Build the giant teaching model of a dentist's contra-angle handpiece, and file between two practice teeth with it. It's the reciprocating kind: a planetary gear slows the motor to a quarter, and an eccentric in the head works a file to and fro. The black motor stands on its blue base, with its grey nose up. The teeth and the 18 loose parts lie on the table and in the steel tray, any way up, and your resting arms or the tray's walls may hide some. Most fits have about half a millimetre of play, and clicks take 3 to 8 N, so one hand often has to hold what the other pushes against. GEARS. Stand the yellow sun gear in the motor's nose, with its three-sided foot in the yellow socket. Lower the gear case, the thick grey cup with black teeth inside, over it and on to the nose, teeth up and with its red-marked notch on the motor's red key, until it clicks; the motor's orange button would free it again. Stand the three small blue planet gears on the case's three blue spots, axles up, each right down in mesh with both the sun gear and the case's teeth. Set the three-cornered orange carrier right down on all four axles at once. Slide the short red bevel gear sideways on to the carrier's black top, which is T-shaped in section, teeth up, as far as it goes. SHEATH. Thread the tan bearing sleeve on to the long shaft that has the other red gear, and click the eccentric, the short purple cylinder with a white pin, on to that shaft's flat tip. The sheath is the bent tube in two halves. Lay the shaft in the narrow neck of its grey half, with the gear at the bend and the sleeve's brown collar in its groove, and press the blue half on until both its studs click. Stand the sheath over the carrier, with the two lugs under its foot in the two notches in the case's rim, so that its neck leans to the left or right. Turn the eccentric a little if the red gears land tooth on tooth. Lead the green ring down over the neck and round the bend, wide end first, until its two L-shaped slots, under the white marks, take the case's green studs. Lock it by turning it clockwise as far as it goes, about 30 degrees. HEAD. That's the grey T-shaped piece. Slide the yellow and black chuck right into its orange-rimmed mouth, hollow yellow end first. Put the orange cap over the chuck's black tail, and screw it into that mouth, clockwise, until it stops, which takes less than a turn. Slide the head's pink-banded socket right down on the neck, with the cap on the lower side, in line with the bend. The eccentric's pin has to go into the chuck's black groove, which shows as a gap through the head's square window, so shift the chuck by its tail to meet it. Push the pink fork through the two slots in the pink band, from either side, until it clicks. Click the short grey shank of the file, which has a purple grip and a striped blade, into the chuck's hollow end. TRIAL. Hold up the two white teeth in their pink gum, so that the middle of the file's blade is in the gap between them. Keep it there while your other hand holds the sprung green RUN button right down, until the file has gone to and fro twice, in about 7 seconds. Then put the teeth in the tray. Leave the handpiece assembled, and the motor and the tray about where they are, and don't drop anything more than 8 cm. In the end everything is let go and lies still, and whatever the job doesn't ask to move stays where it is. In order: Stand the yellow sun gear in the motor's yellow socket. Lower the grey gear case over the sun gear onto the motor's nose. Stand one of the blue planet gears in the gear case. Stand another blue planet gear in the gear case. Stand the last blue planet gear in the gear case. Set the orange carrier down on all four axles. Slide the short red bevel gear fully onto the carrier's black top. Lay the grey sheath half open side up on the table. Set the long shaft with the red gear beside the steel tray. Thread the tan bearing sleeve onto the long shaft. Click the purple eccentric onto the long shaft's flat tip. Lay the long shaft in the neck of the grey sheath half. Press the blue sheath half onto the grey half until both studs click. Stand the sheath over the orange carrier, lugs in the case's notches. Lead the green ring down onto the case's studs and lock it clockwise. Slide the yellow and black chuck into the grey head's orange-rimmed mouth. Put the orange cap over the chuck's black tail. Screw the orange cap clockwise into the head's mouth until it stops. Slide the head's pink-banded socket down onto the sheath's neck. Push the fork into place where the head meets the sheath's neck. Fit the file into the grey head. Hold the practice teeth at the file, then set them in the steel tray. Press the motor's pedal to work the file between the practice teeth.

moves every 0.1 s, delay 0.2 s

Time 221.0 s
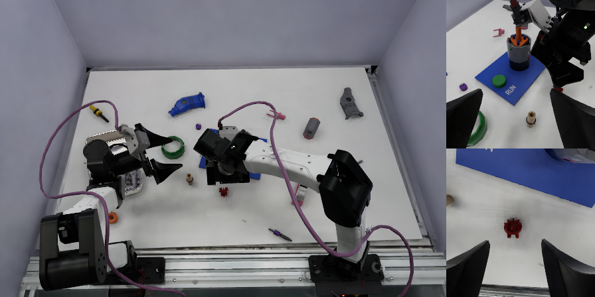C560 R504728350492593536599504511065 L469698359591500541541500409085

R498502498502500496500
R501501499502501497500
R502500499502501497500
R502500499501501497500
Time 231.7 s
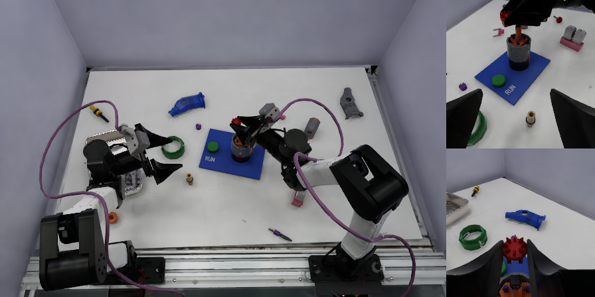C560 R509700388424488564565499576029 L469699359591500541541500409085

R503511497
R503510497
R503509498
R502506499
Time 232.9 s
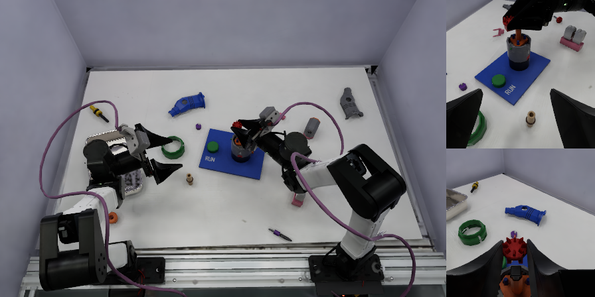C560 R510703387424489565565499576029 L469699359591500541541500409085

hold
hold
hold
R501500499
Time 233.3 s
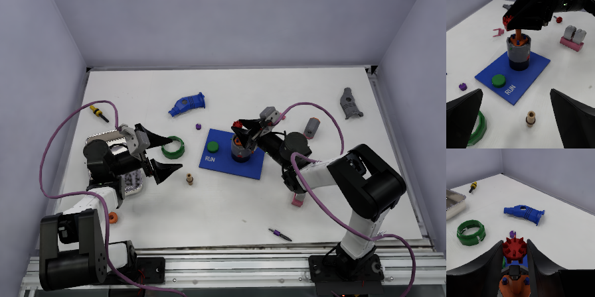C560 R510703387425489565566499575029 L469699359591500541541500409085

R502500498
R502500498
R502498497
R501496498
R501495498
R500494499
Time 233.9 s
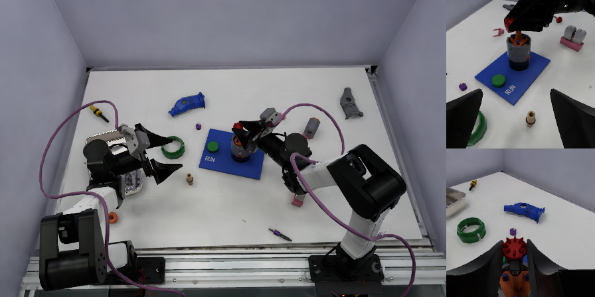C560 R510704387425490565566499575029 L469699359591500541541500409085

R500494499
R500493499
R500494499
R500494499
R500494499
R500494499
R500494499
R500495500
R500495500
R500497500
hold
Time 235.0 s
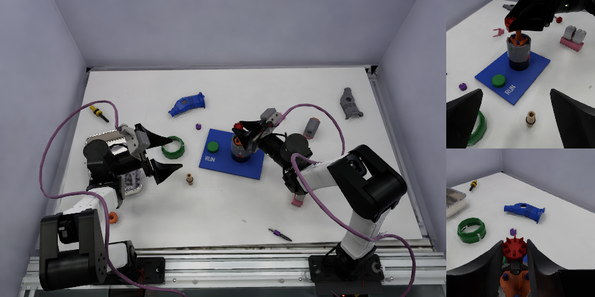C560 R511704386425490565566499575029 L469699359591500541541500409085

hold
hold
hold
R501500500
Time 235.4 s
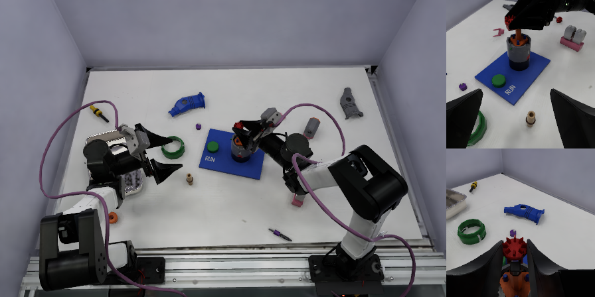C560 R511703386425489565566499575029 L469699359591500541541500409085

R501500499500499500490
R502500498
R502500497
R502501495
R502501495
R501501496
R500501497
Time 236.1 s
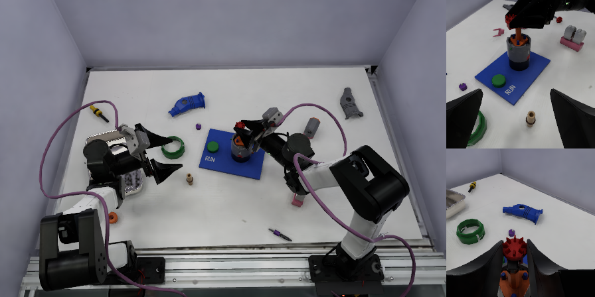C560 R512703386425489566566499575029 L469699359591500541541500409085

R499501497
R499501497
R499501497
R499501498
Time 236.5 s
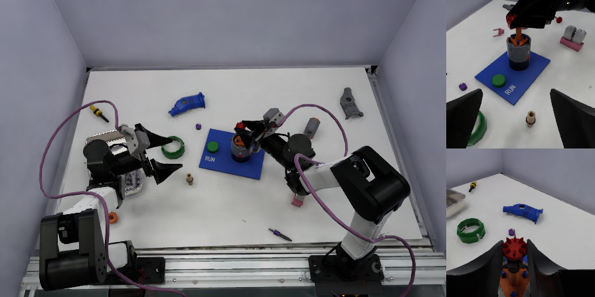C560 R512703386425489565566499575029 L469699359591500541541500409085

hold
R501501498
R502501497
R504501496
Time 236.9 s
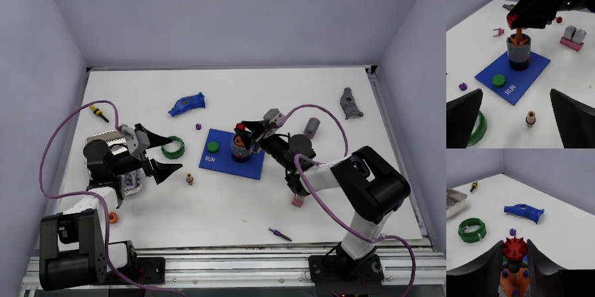C560 R512703385425489565565499576029 L469699359591500541541500409085

R505502496
R505502496
R506502496
R504502498
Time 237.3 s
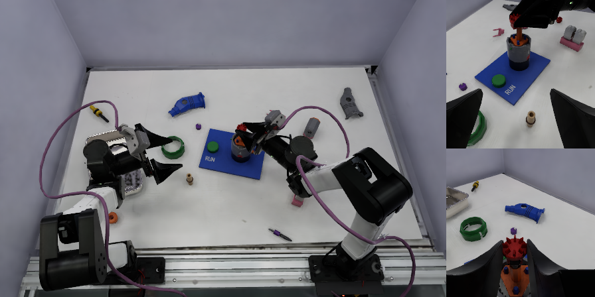C560 R513702384424489564565499576029 L469699359591500541541500409085

R502502499
R502503500
R502503500
R502503500
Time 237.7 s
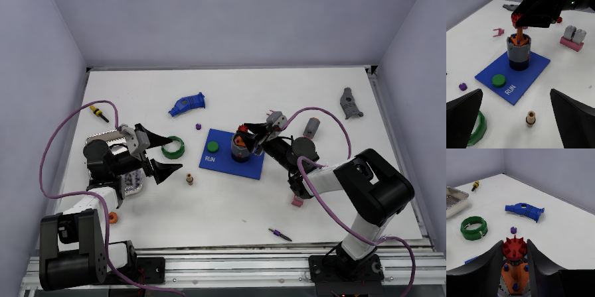C560 R514702383424488564565498576029 L469699359591500541541500409085

R502503500
R502503500
R502503500
R501502500
R501503500
R501503500
R501503500
R501503500
R501502500499501499520
R501502500499501499520
R501502501499501499519
R498499502
R498489501
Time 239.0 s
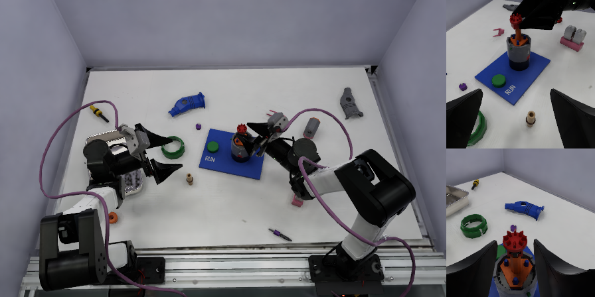C560 R515703383425489565565499576047 L469699359591500541541500409085

R499480499
R507469492
R514462486
R512473489
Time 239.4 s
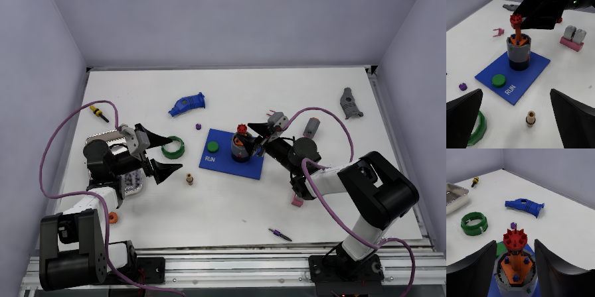C560 R516702382424491565565499576048 L469699359591500541541500409085

R507493493
R499512499496498498500
R497520500495498497500
R497516500496498498500
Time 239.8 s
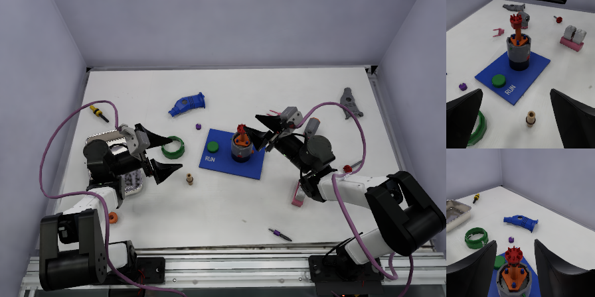C560 R520689380426484565567497575048 L469699359591500541541500409085

R497514500496498498500
R497512500497499498500
R498507500
R499503500
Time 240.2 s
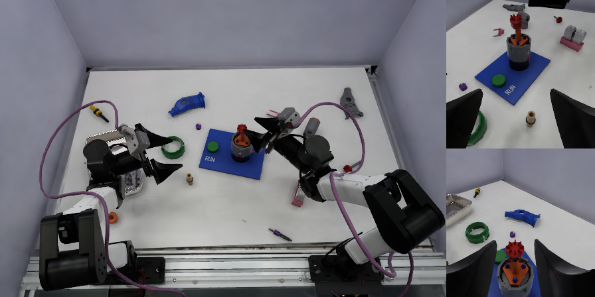C560 R519692379425488565566498575048 L469699359591500541541500409085

hold
hold
hold
R512502494499496498538 L513498506500498500460
R524506489499492496538 L527495512500496500460
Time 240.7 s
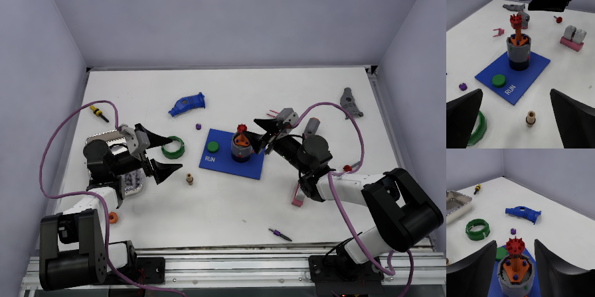C560 R519693380425489565565498576048 L469699359591500541541500409085

R533507485498489495527 L537494517499494499472
R532499482500488496500 L540492522499492499500
R524496477500485496500 L537491528498488499500
R519499476499485496500 L534493529497487499500
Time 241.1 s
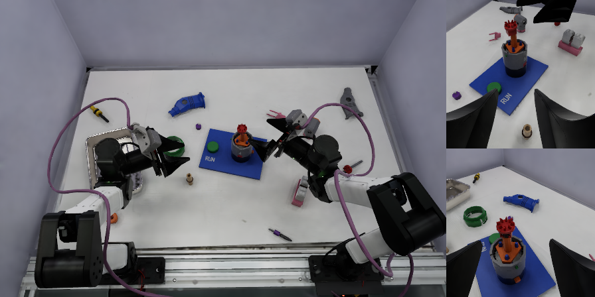C560 R528698379422495563563499578085 L477698360591500541541501409046

R517502478498486496500 L534494530497485499500
R517504480498487497500 L535495530497484498500
R515505481498488497500 L534495529497484498500
R514503482499489498500 L535493530497484498500
